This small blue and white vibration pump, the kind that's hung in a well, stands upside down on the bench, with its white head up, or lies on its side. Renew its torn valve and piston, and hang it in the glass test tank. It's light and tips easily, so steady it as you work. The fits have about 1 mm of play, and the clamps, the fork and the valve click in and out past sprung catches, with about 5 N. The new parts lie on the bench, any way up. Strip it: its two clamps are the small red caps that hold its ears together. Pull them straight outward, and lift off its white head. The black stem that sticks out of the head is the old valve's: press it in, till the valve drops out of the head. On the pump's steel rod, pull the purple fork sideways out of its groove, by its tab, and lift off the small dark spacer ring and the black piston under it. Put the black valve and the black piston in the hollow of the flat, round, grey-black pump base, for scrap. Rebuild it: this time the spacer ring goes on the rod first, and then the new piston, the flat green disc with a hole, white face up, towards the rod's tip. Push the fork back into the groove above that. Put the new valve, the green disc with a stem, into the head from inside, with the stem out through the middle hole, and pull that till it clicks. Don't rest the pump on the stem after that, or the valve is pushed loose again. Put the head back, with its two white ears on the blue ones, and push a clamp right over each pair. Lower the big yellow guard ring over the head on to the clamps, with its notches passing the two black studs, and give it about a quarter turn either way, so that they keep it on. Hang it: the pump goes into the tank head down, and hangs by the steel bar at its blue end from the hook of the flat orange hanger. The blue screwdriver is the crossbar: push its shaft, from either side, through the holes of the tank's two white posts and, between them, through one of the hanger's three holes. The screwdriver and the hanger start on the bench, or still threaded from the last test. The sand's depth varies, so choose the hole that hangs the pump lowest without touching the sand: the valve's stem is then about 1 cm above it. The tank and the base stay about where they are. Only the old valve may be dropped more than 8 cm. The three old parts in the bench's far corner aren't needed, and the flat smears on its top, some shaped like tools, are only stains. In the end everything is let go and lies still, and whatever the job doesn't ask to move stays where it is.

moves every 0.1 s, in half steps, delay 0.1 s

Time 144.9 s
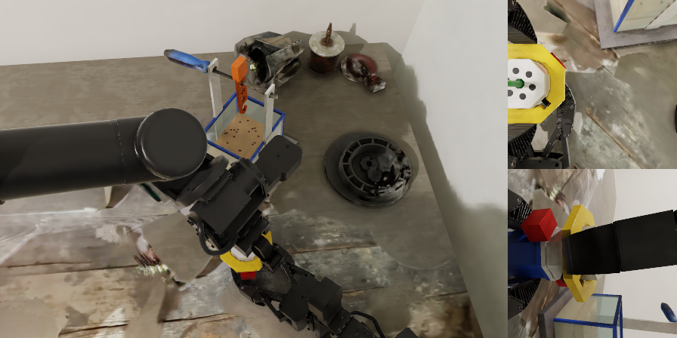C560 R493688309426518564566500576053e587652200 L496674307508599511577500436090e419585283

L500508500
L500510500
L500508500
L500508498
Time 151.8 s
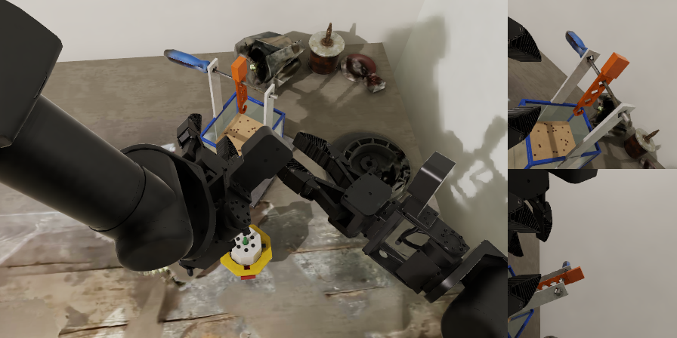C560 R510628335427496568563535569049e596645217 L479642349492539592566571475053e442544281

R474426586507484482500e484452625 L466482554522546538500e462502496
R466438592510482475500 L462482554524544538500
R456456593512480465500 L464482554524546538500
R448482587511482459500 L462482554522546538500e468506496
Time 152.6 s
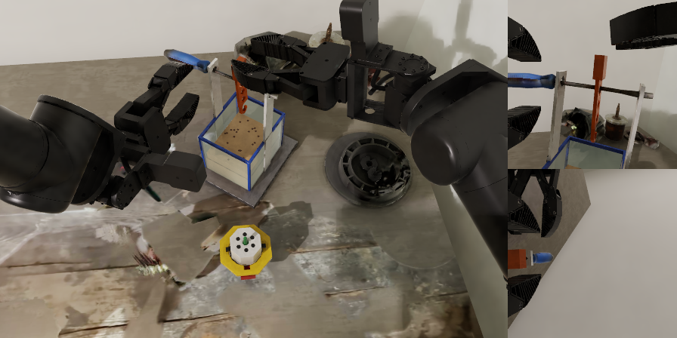C560 R494617366417524550552503586049e586618260 L471634369542518589505597478053e433545280

R496500506e503484508 L487502507
L496506500
L496504500
L496504500
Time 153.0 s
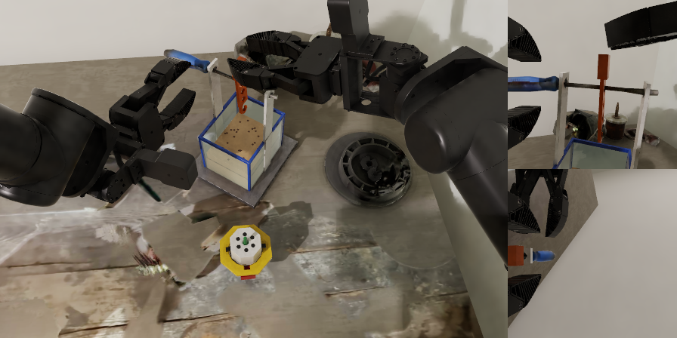C560 R493618367417527549551500586049e585615263 L470634370544517588502598480053e433545280

L496502500
L496502500
L496504500
L496502500
R500508500 L503504512
R498518502500502502500 L510506525
R496536504 L519508539502498500500
R490548503 L523510546
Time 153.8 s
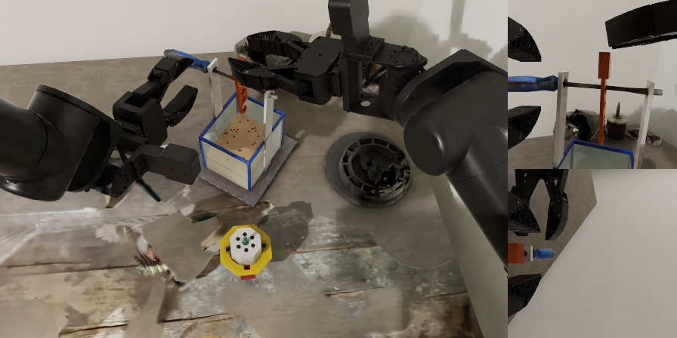C560 R493619368417526550552500586049e585616262 L471634373543517589502598480053e433547281

R488542501 L521512539e495528512
R488532499e500498500 L516508533e489524507
R492516499e504494502 L505504518
R502508502 L502502506
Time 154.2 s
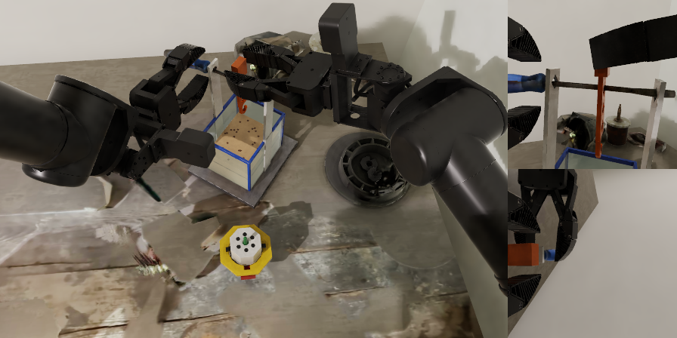C560 R491626368417525550551501586049e584617262 L475636381543517589502598480053e433551283

L496504502
L496502502
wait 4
R500498498
hold
R500498498500500500460 L500502500500500500460
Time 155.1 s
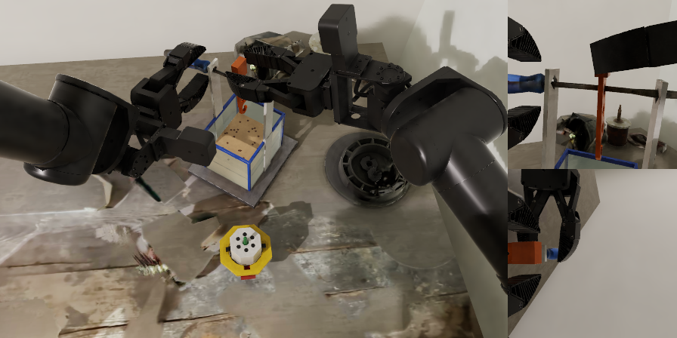C560 R491626369417526550552500586049e584617262 L475636381543517589502598480053e433552283

R498498498500500500460 L500502500500500500460
R498498498500500500461 L500502500500500500460
R500500500500500500475 L500500500500500500475
R500500500500500500475 L500502498500500500478
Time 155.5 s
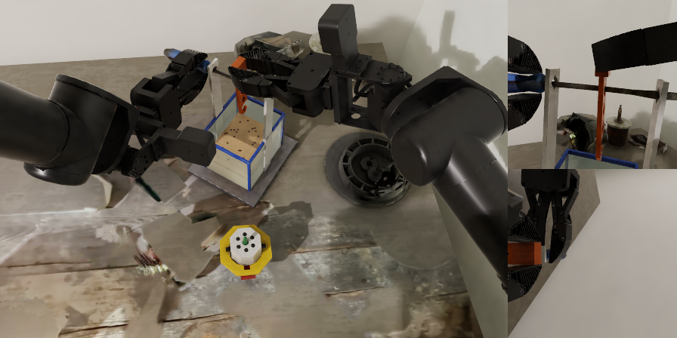C560 R491626368417526550551500586026e585617262 L475636381543517589502598481023e434552284

R500500500500500500475 L500502498500500500478
L500502498500500500478
R500494500 L500498498502500506490
R500490500 L500492498505502510490
R498492500 L486496507503502508490
R498494500e510488503 L469502516
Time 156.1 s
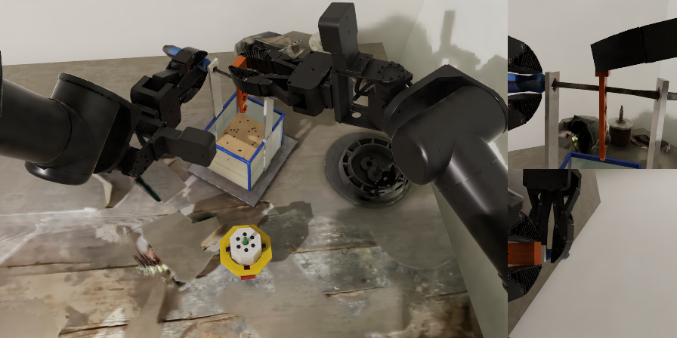C560 R491626369417526550551500586026e585616262 L475635381543516589499599483023e434551283

R498496500e512486503 L456504523e468516498
L454504523e466518496
R500496500 L456502523
R502494502 L460502523
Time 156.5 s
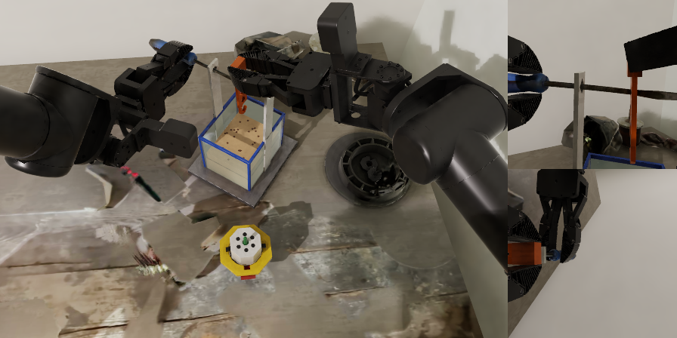C560 R491626368417526549551500586026e586615263 L468635386543516589497599483023e429553283

R500494502 L456502523
R500494502 L456502523
R500494502 L456502523
R500494500 L456502523
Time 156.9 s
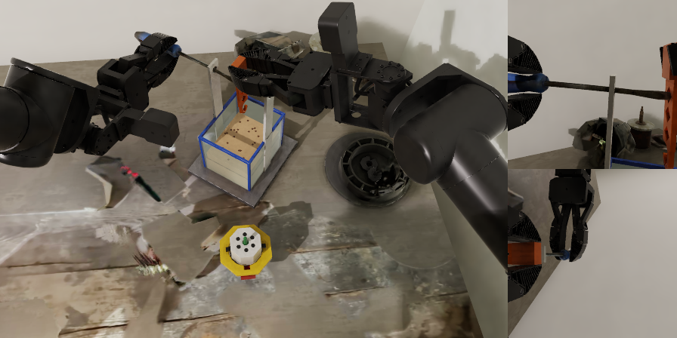C560 R491626368417526549551500586026e586614263 L460635390543516589498599483023e425557283

R500496500e510488503 L456502523
Re510486503 L456504523e472526496
L456504523e472528496
L456504523
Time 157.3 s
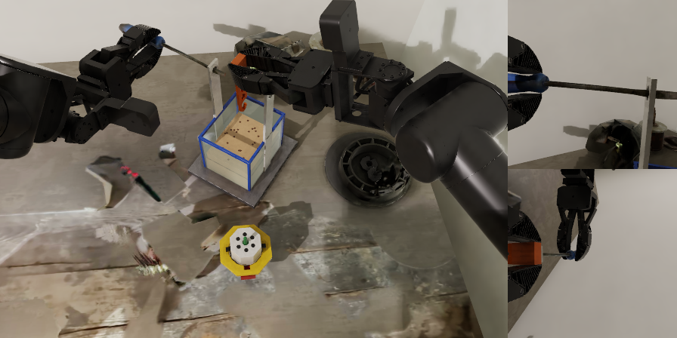C560 R491625368417526549551500586026e587613263 L452634395543516589498599483023e421561282

L463504520
L467502518
L481502511
L496496506
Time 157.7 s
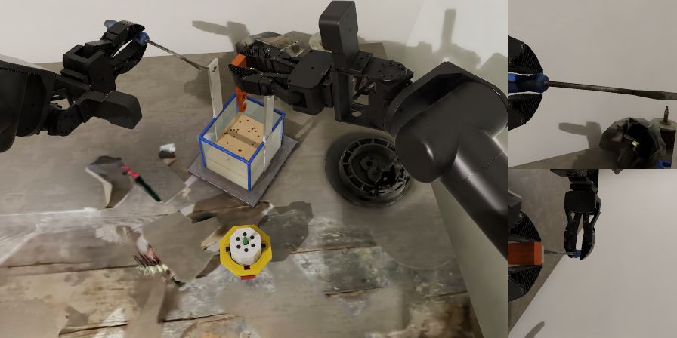C560 R491625368417526550551500586026e587613263 L444636399542517589497598483023e419566282

L504496500
L504496500
L504496500
L502496500
L502496500
L502494502
L489496485
L474496466
L469530450483506517490
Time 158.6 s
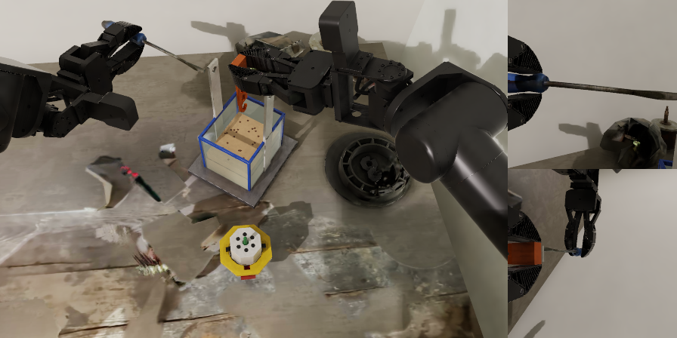C560 R491625368417526550551500586026e587613263 L443636397543517589497598483023e418565282

L474560442468514534490
L484572439461520542490
L488582437459520545490
L489588431459520545490e522478503
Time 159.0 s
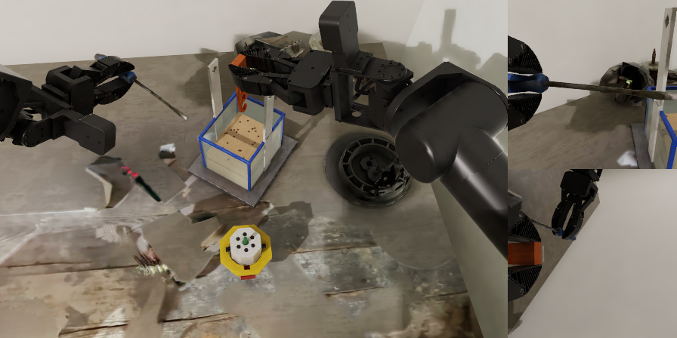C560 R491625368417526550551500586026e587613263 L438651384543549576470587461023e418559280

L487592425459520545490e524486508
L487588419459520545490
L490586413457522545490
L486580405457520545490
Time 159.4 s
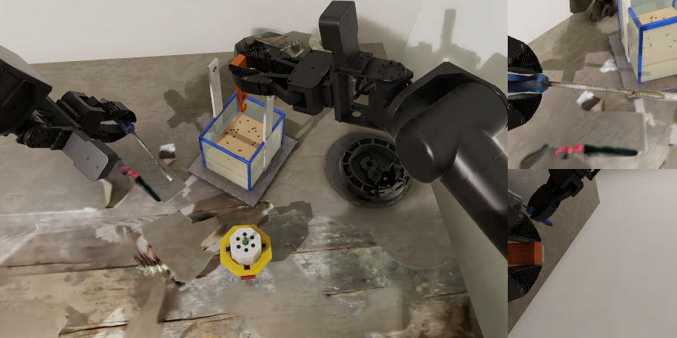C560 R491625368417526550551500586026e587613263 L434670367530582549438556445023e425556282

L482574403457520545490
L486558401457520543490e543504513
L484546403459520543490e533506510
L500540442476512524490
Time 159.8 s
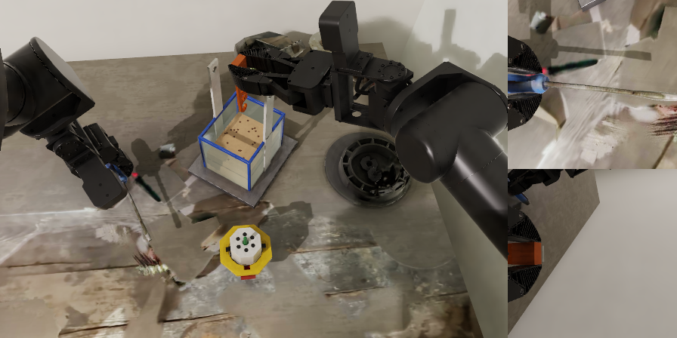C560 R491625369417526550551500586026e587613263 L429685346503599517418512444023e435557286

L510546473489508509490
L501546488496502506490
L504540498e484534505
L504522502e480520501
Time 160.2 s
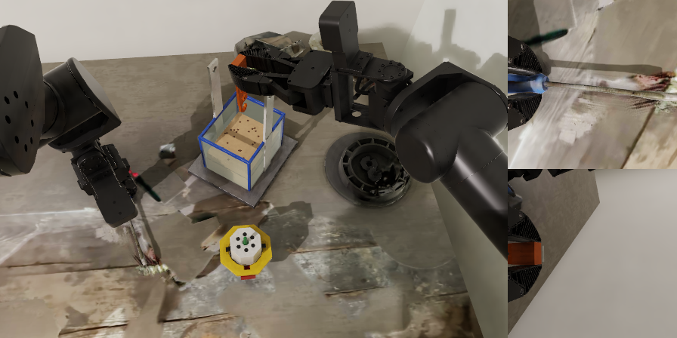C560 R491625369417526550551500586026e587613263 L429694340494599508415499447023e438561288

L506506500
L506500502
L504500500
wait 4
L504500500500500498528
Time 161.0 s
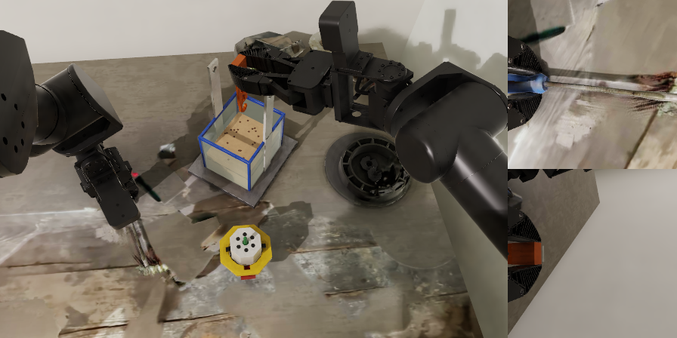C560 R491625369417526550551500586026e587613263 L429695340494599509415499447023e436563288

L504500500500500498528
L502500500498500500524
L500500500498500500510
hold
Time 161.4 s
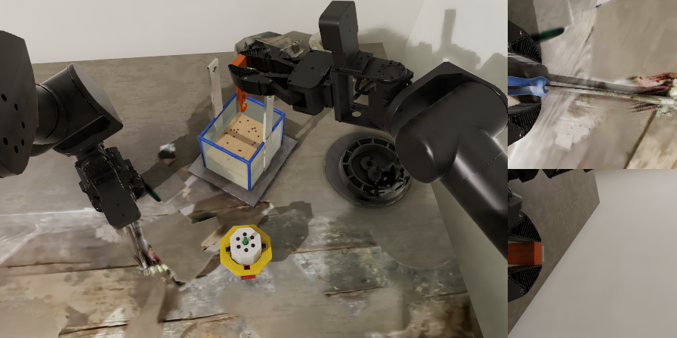C560 R491625369417526550551500586026e587613263 L430696340495600508415500447048e436563288

hold
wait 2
R498498498 L500480500
R496496496 L500462500
R493492491500502500490 L509438487503492490529
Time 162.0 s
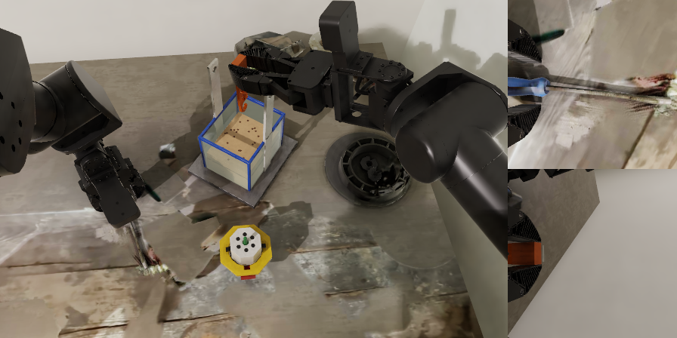C560 R491625368417526550552500586026e588613263 L430693340495600508415500447050e435561287

R491488487 L518426471503482480529
R487482481500502502490 L529438452502468468521e427434449
R487478481502504502490 L540458441503460458508e408452442
R484474475502504502490 L547470433503460452500
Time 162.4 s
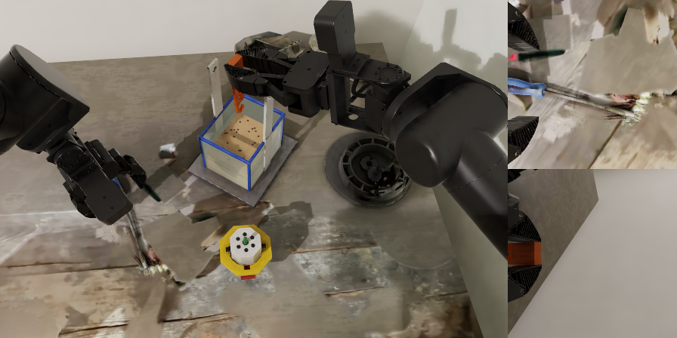C560 R490622366419526552554500584026e589613262 L435681333512599510427515434077e426550279

R482472471500504502490 L542470437505460452500
R480470469502504502490e512498497 L536474438503460452500
R480468469502504502490e512496497 L538476440501462450500
R478470466502504500490 L538478444501464448500
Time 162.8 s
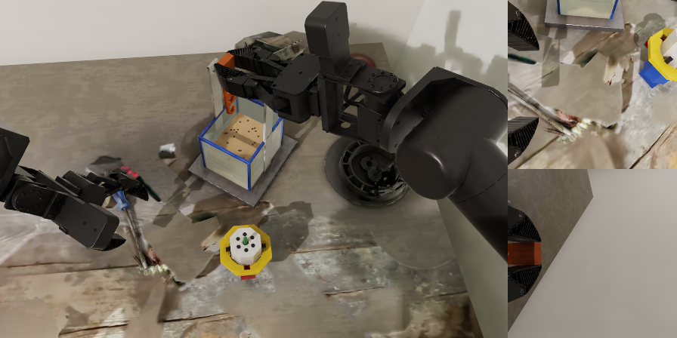C560 R486617361420524556557501582026e591614261 L445676320542588521459539418078e408547267

R476466466502504500490 L538480446501466448500e416540432
R478468468502504500490 L537482450499466448500e422554433
R478468468502504502490 L541482455499466448500
R476466466502504502490 L543486459499466448500
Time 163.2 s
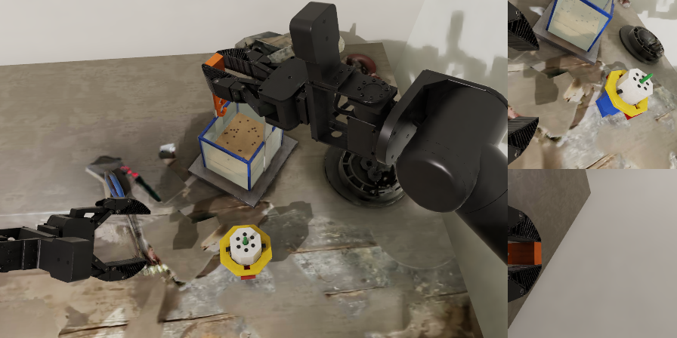C560 R483612355423524559561500579026e591614261 L453671311565566536499549413078e392556254

R476468466502504502490 L545490459497468448500
R476466466502504502490 L549492461496468446500
R476468466502504502490 L553494463496468446500
R476466466502504502490 L562496468493468447500
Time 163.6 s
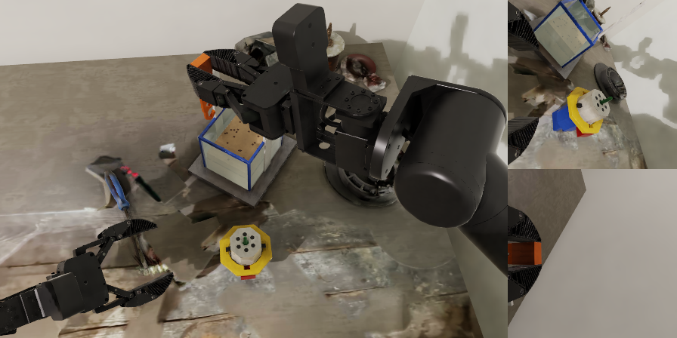C560 R479606349426523563565500576026e589615261 L463668303575539554538541417078e382576241

R478466466502504502490 L570494477494468445500
R478466468502504502490e493490508 L583496483492468445500
R478468468502504502490e493486510 L591498490489466447500
R480470473502504500490 L588494504493474459500
